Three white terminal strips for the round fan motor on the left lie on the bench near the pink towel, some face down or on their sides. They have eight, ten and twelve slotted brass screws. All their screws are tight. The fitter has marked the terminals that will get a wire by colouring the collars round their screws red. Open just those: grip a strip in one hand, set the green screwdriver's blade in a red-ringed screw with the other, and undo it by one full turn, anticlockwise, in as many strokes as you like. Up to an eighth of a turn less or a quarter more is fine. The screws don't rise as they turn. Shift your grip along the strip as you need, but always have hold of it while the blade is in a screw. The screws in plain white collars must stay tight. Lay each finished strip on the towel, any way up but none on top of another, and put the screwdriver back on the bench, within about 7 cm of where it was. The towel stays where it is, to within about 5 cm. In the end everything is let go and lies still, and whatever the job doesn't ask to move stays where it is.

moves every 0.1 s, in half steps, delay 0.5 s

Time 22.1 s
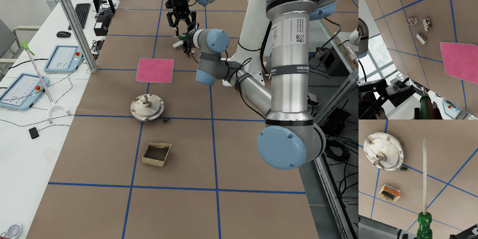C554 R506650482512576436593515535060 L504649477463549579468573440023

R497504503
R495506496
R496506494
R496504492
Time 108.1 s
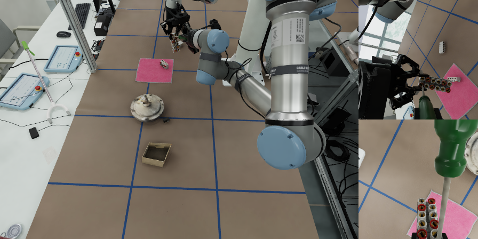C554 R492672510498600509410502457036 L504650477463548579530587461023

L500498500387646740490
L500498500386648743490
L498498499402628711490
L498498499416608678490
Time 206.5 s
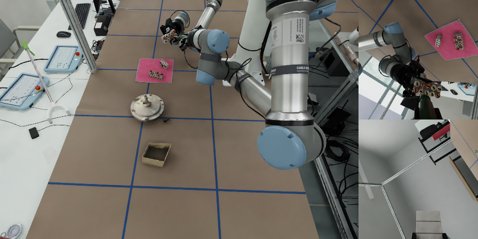C554 R486667506476479405545584470037 L504649477463548579435548441023

L500500500573406344490
L500500500575404340490
L500500500575402338490
L500500500577400334490
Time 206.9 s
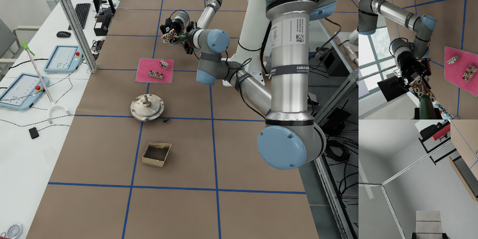C554 R485667506476479405545584470037 L504649477463548579494584446023

L500500500578398331490
L500500500580396327490
L500500500581394323490
L500500500584392322490
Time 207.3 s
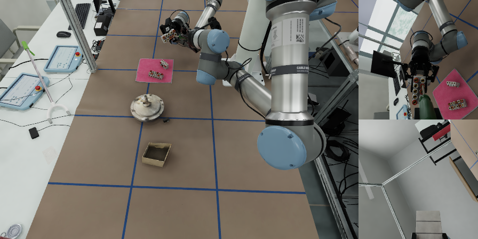C554 R485667507476479405545584470037 L504649477463548579555580477023

L500500500585390318490
L500500500586388314490
L498500499588386311490
L500500500588384309490
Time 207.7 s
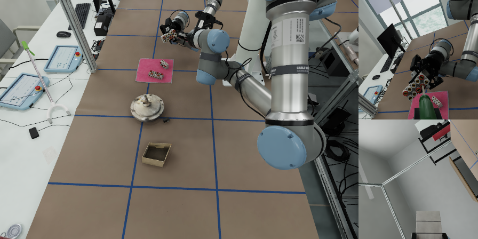C554 R485667507476479405545584470037 L504649477463548580591537520023

L498500499592382306490
L498500499593380302490
L498500499595378298490
L498500499596376295490
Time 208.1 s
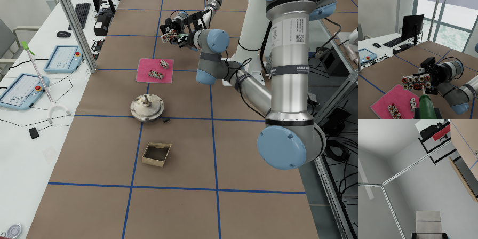C554 R485667507476479405545584470037 L504649477463548579582477552023

L498500499597374293490
L498500499598372289490
L498500499599370285490
L498500499603368282490
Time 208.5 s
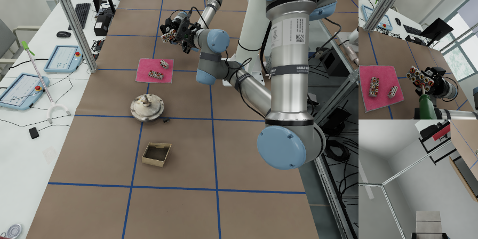C554 R485667507476479405545584470037 L504649477463548579534427560023

L498502499603366280490
L498502499605364277490
L498502499606362273490
L498502499608360269490
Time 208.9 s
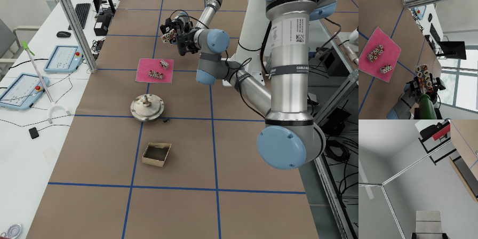C554 R485667507476479405545584470037 L504649477463548579470413539023

L498502499609358265490
L498502499612358264490
L500502500613356260490
L500502500597374293490
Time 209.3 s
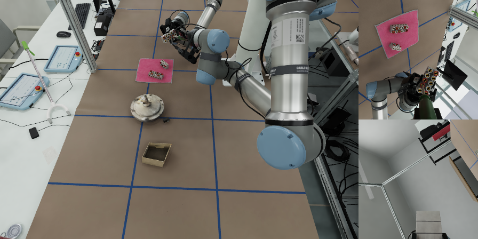C554 R485667507476479405545584470037 L504649477463548579420440499023

L500502500582394326490
L500502500567414356490
L500502500552434389490
L500500500536454422490
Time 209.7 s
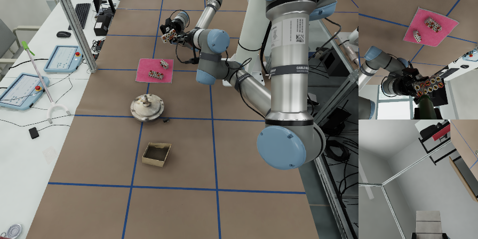C554 R485667507476479405545584470037 L504649477463548579409496459023

L500500500522472453490
L501500498512486474490
L500500500506492489490
L500500500502496494490
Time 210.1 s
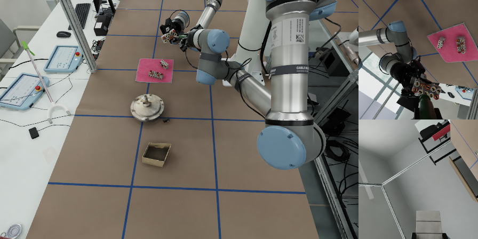C554 R485667506476479405545584470037 L504649477463548579441554439023

hold
hold
hold
hold
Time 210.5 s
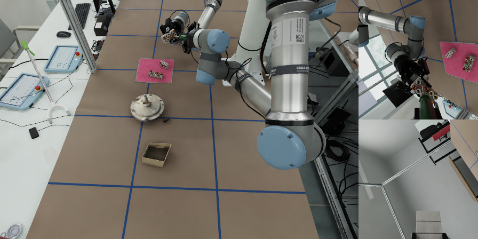C554 R485667506476479405545584470037 L504649477463548579467573440023

hold
R499502504 L500500500495508513490
R497504507 L500500500489514524490
R496506511 L500500500487518529490
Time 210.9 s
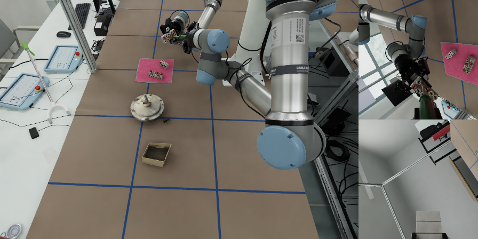C554 R485667506476479405545584470037 L504649477463548579470574440023

R494508515 L498500499486520533490
R494510515 L498500499486520533490
R495510513 L498502499485522535490
R497508509 L498502499471538562490
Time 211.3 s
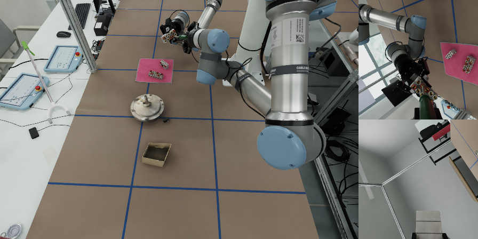C554 R485667506476479405545584470037 L504649477463548579468573440023

R497508507 L498502499458554589490
R497508503 L498500499447568615490
R497510501 L498500499438578631490
R496510499 L498500499435584640490
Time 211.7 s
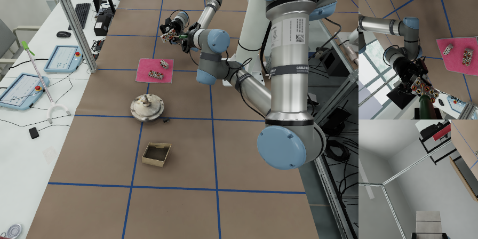C554 R485667508476479405545584470037 L504649477463548579455565439023

R498508495 L498500499433588646490
R498506493 L498500499432590648490
R499506491 L500500500429592651490
R499506491 L498500499427592654490
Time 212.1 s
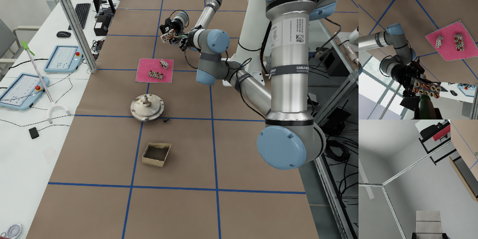C554 R484668508476479405545584470037 L504649477463548579426536443023

R499506491 L498500499427594656490
R501506492 L498500499425596660490
R502506490 L498500499424598664490
R502504490 L500498500423600666490
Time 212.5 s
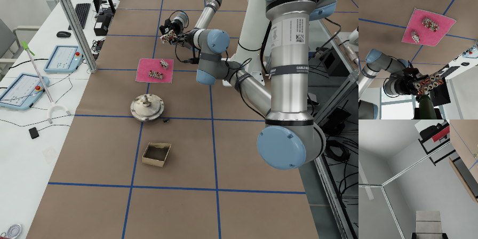C554 R484670508476479405545584470037 L504649477463548579407476471023

R502504490 L500498500422602669490
R502504490 L500498500419604672490
R502504490 L500500500418606674490
R503506493 L500500500416608678490
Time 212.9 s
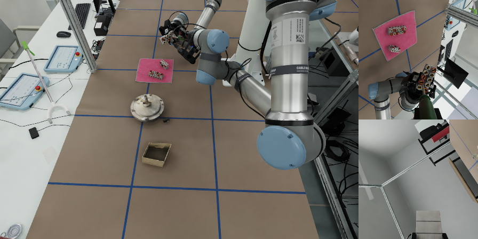C554 R483671508476479405545584470037 L504649477463548579433427513023

R503506493 L500500500415610682490
R503506493 L500500500412612683490
R503504493 L500500500411614687490
R502504490 L500500500410616690490
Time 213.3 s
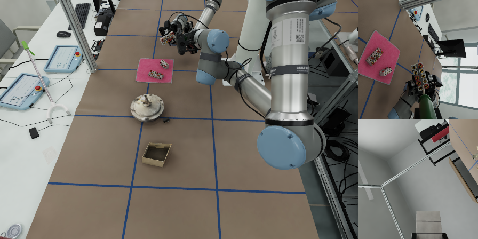C554 R483671507476479405545584470037 L504649477462548579491413548023

R502504490 L500500500408618694490
R502504490 L500500500408620696490
R503504493 L500500500406622700490
R503504493 L500500500405624704490
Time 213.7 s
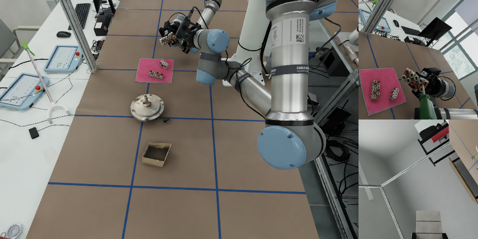C554 R483672507476479405545584470037 L504649477463548579553441561023

R503504493 L500500500403626707490
R503504493 L500500500403628709490
R503502493 L500500500401628713490
R503502493 L500500500400630717490
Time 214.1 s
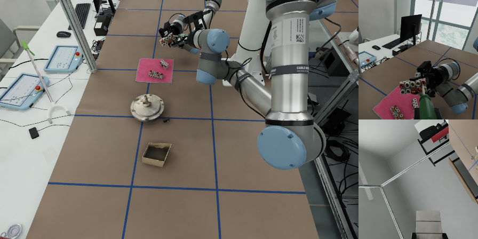C554 R483673506476479405545584470037 L504649477463548579590497544023

R503502493 L500500500398632720490
R503502493 L500500500396634722490
R503500493 L500500500394636725490
R502500494 L500500500393638729490
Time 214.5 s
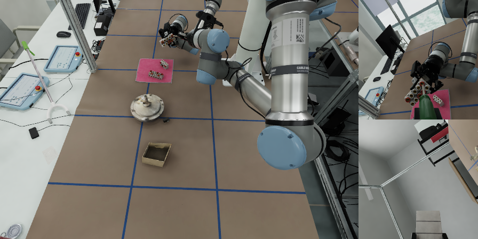C554 R483673506476479405545584470037 L504649477463548579584554506023

L498500499392640731490
L498500499406620700490
L498500499423600667490
L498502499437582634490
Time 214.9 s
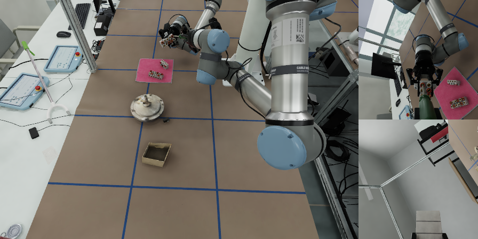C554 R483674505476479405545584470037 L504649477463548579537586465023

L498502499453562602490
L498502499467542571490
L498500499481524540490
L498500499490512520490
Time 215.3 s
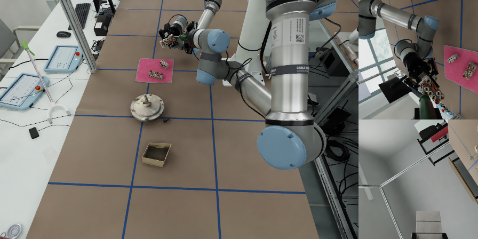C554 R483674505476479405545584470037 L504649477463548579473576441023

L498500499497506509490
hold
hold
hold
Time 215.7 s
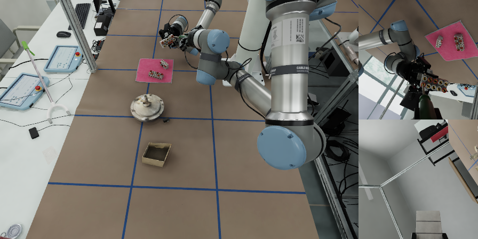C554 R483674505476479405545584470037 L504649477463548579429541442023

hold
hold
hold
hold
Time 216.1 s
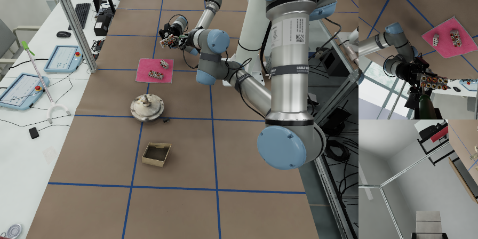C554 R483674505476479405545584470037 L504649477463548579424534444023

R502500501
R503500499
R503500497
R506502496
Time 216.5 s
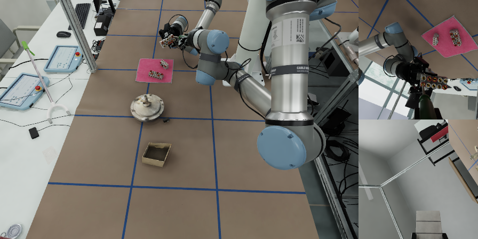C554 R483674505476479405545584470037 L504649477463548580424534444023

R506502496
R505500493
R505498493
R505498493
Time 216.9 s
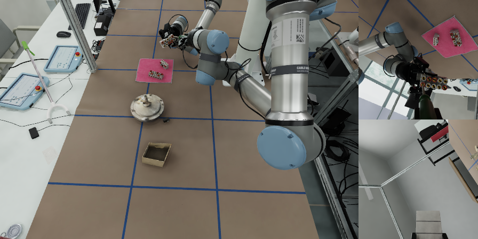C554 R483673505476479405545584470037 L504649477463548580425535444023

R505498493
R503496493
R503496493
R503496493
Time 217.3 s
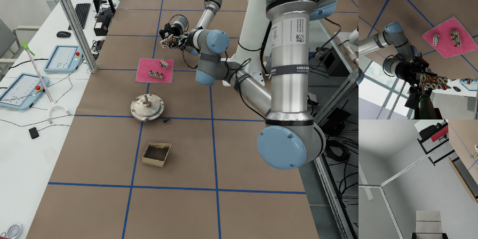C554 R484673504476479405545584470037 L504650477463548580425535444023

R502496494
R501496496
hold
hold
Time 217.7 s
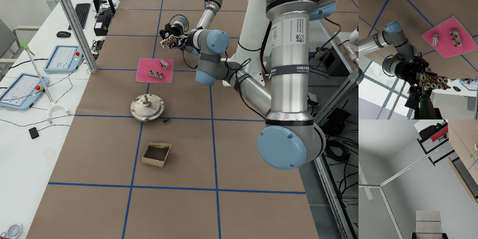C554 R484673503476479405545584470037 L504649477463548580425534444023

hold
hold
hold
hold
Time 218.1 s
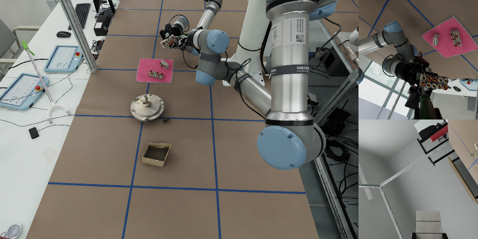C554 R485673503476479405545584470037 L504649477463548580424534444023

hold
R499498502
R497496501
R497496503
R497496503 L500500500515478465490
R497496503 L500500500533456429490
R497498503 L500500500547436396490
L500502500558424374490
L500502500564416362490
L500502500567414356490
L500502500568412352490
L500502500569410349490
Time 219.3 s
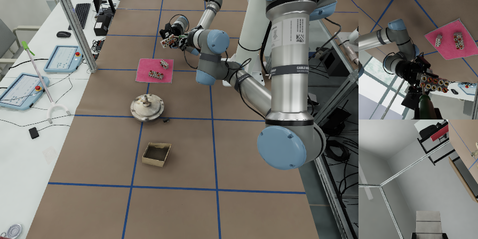C554 R484672503476479405545584470037 L504649477463548580434546441023

L500500500572408348490
L500500500573406344490
L498500499575404340490
L498500499575402338490
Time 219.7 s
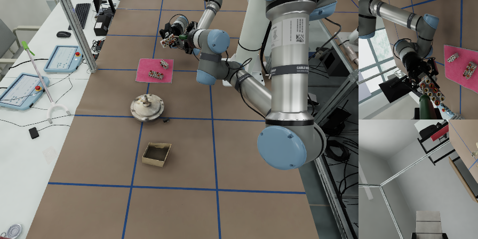C554 R484672503476479405545584470037 L504649477463548579489582445023

L498500499577400334490
L498500499578398331490
L498500499580396327490
L498500499580394325490
